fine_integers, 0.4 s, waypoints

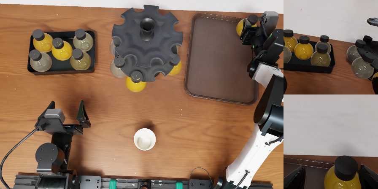R 611 -394 148, 98 1 -21, 1 -100 0, 60. L 243 252 193, 100 1 -8, 2 -99 16, 93. Camera 37 26 905, 33 0 -94, 3 -100 2
61065,-39398,14776,-24368,-218,-19737,6013,24277,25225,19257,22269,1900,20562,9277

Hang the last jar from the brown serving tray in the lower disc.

60926,-41429,12702,-25093,778,-19353,5946,24276,25231,19276,22269,1890,20574,9277
